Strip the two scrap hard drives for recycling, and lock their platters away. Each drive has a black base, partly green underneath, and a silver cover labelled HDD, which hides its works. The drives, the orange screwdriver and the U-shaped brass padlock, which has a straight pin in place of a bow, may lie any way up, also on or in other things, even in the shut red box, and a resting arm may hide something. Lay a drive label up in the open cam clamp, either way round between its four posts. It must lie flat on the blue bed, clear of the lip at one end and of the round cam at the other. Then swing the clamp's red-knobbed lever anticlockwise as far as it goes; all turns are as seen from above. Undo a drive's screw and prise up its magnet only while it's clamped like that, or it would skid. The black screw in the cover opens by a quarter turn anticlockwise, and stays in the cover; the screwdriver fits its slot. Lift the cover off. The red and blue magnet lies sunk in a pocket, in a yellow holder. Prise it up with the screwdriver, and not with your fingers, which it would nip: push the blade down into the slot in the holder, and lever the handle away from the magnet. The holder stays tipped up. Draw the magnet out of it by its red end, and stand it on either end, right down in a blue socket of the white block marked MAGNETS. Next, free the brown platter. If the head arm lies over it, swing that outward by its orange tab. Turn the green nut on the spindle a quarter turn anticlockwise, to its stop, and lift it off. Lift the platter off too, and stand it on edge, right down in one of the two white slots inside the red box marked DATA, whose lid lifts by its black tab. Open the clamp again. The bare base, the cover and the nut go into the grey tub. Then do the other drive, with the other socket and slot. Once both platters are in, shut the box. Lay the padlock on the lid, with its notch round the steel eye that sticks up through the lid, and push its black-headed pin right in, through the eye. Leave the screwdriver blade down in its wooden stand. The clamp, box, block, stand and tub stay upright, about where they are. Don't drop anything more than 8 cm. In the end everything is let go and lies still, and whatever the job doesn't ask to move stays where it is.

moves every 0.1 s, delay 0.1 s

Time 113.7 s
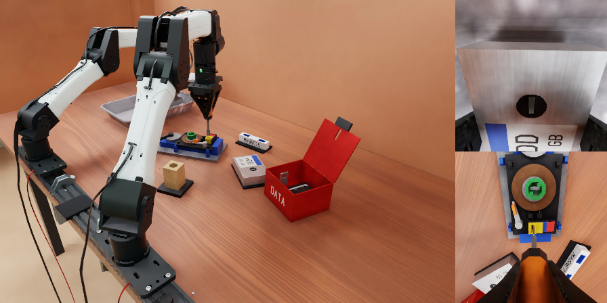C530 R483597470502600504533496594024 L436623561506600508428510431074

L491511499498498503490
L492510500499498503490
L492505501500498503490
L492503501
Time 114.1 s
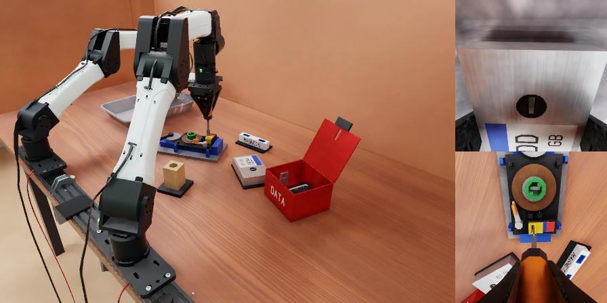C530 R483597470502600504533496594024 L436625560505600507428508431074

L492503501
L492503501
L492503501
L493502502
L494500503
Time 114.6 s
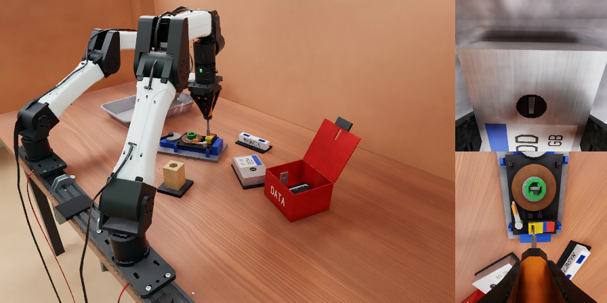C530 R483597470502600504533496594024 L435626560504600506428507431074

L495499503
L497499502
L499498501
L499498500
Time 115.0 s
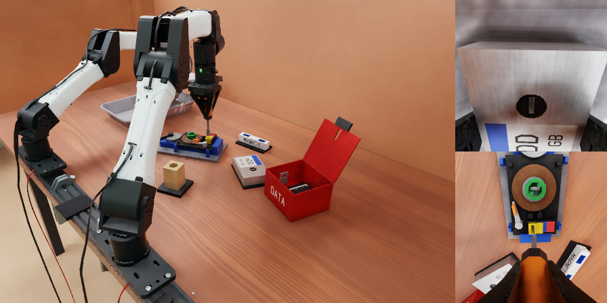C530 R482597470501600504533496594024 L434627561503600506428506431074

R503500500 L499498500500499500514
R506501499 L500498500500500500514
R506501500 L500498500500500500512
R503501500 L501498500
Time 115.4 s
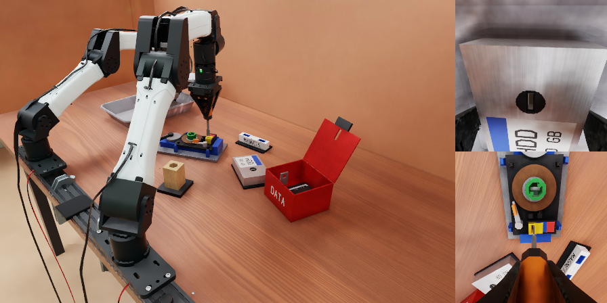C530 R482597470501600504532496595024 L434627561502600507428506430086

R503501500 L503483503503500497500
R503500500 L506468507506500495500
R503500500 L506463507507500495500
R504500500 L505452506507500495500
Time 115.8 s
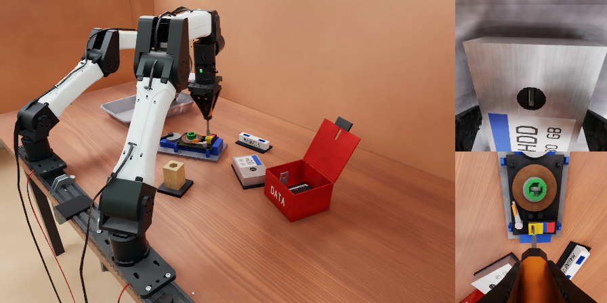C530 R482597470501600504532496595024 L434624561503600508429508431086

R503500500 L503446503507500495500
R503500500 L500445497506500495500
R502499500 L498448493506500495500
L495457489504500496500
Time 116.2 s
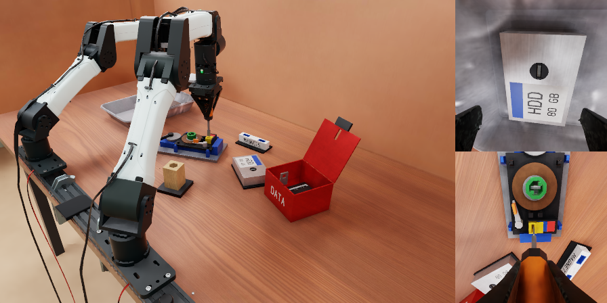C530 R483598470501600504532496594024 L434611561506599513429513431086

L494473486503500498500
L494486486
L493492485
L495490487
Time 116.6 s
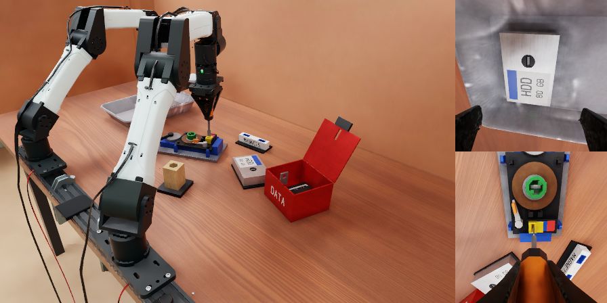C530 R483598469501600504533496594024 L431606556507599514429515431086

L496488490
L498488492
L498488492
L498489492
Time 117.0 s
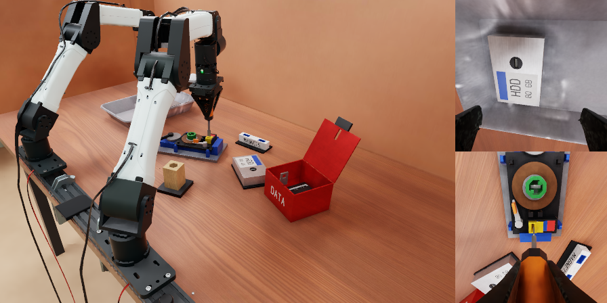C530 R483598469501600504533496594024 L429605553507599514429515431086

L498489493
L500490496
L501491498
L502492499
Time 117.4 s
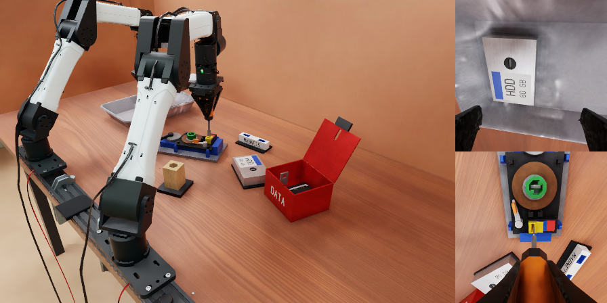C530 R483598469501600504533496594024 L428605551507599514429515431086

L502492499
L502491499
L502491499
L502492500
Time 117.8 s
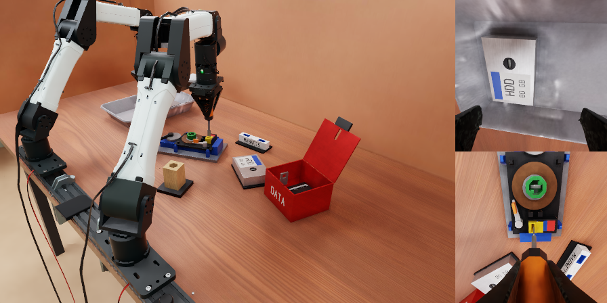C530 R483598469501600504533496594024 L428603551507599515430516431086

L502495500
L502499499
L502501499
L502501499
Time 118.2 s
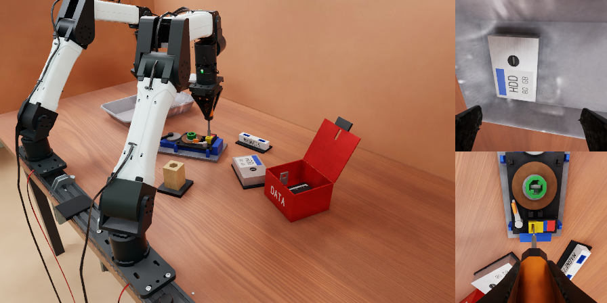C530 R483598470501600504533496594024 L428602551508598516430517431086

hold
R500503501499500500490
R500506500
R500509501498500501490
R500511499497500501490
R500514499496500501490
R500512500497500501490
R500510500
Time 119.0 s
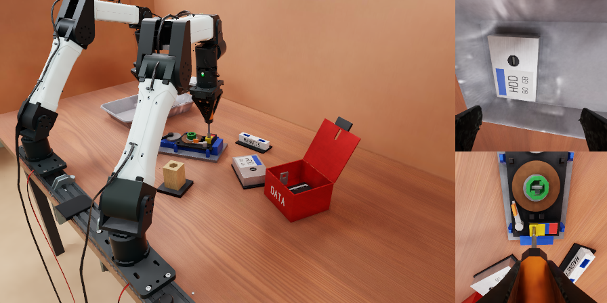C530 R483601470500600501533499595024 L428602551508598516430517431086

R500507501
R500505499
R500505499
R500505499
R499505499
R500505499
R500505499
R500504499
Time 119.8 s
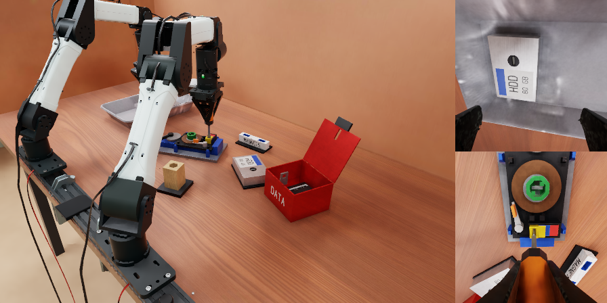C530 R483602470500600501533499595024 L428602551508598516430517431086

R499504499
R500504499
R500503499
R500503499
R500503499
R499503499
R500503499
R500503499
R500503499
R500503499
R500503499
R497496497507500497490
R495488495515500494490
R493489491520500492490
R493489488521500491490
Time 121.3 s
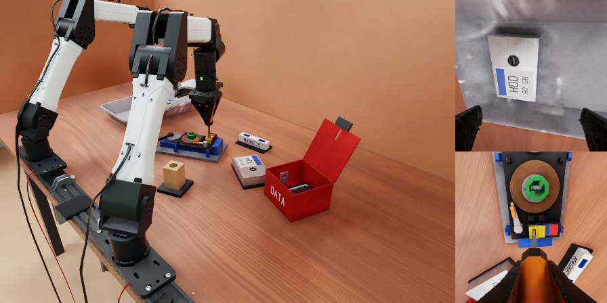C530 R483602468504599514532486594024 L428602551508598516430517431086

R494490487522501491490
R494491487522501491490
R494493488522501491490
R494493489521502492490
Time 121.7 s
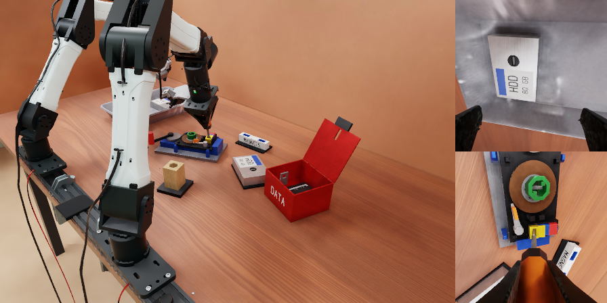C530 R482603464511592538530461587024 L428602551508598516430517431086

R494494489521502492490
R494495489522502492490
R494497490522502492490
R494498491522502492490
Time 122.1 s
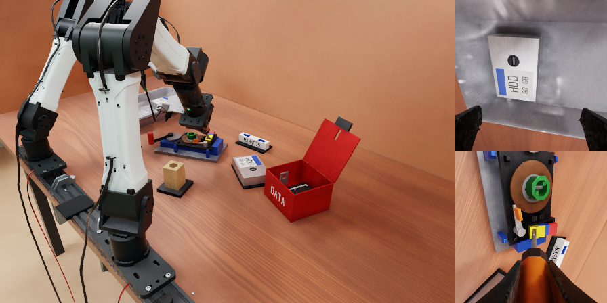C530 R480605460518579559526439575024 L428602551508598516430517431086

R495498491522502493490
R495499491521502493490
R496495494514502496490
R497492497507502498490
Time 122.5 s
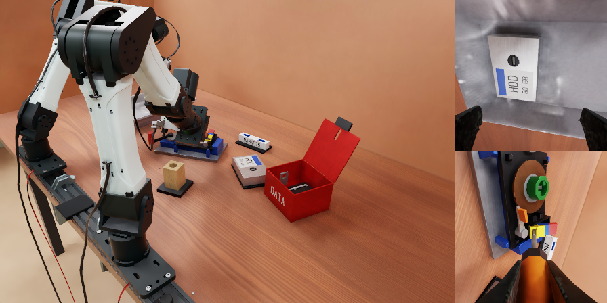C530 R479608458524563574520422559024 L428602551508598516430517431086

R498485497501503501490
R498481496498503503490
R498474495496503503490
R498471495497503503490
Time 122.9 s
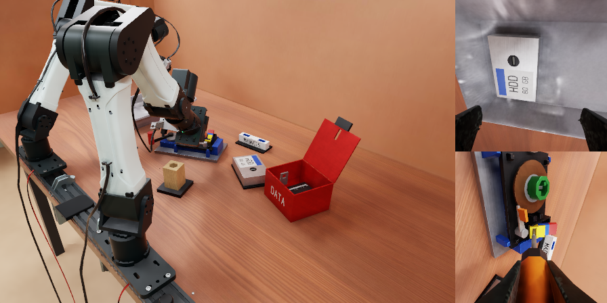C530 R479606457522568570522427564024 L428602551508598516430517431086

R498473494498503502490
R497478494500502501490
R497478496501502500490
R497476497
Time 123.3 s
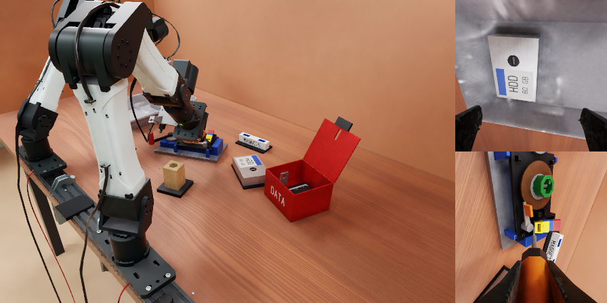C530 R478605454521572566524431568024 L428602551508598516430517431086

R497478499503502499490
R498479502504502499490
R498480503504502499490
R498480504505502499490
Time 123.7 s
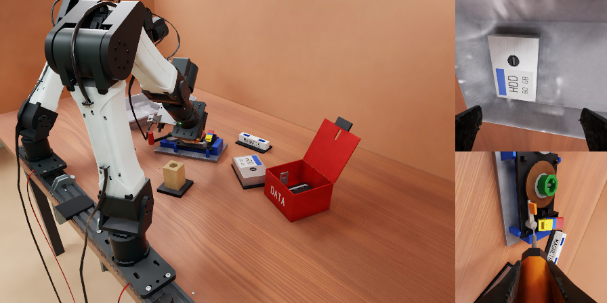C530 R478605453521574564524433570024 L428602551508598516430517431086

R498480504505501499490
R498481503504501499490
R499481504505501499490
R500482507506501498490
